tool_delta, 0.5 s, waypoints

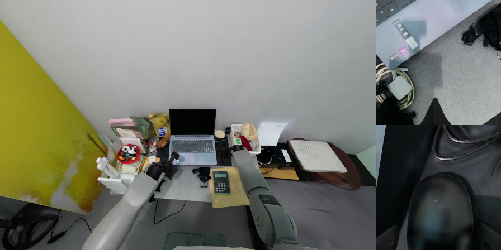R 265 938 493, -28 90 34, 93 17 32, 76. L -93 788 322, 30 86 41, 81 0 -59, 0. Base. Camera 964, 0 76 65, 100 0 0

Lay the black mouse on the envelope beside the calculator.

R499502500499501500494 L499499500499499501500 B500500499
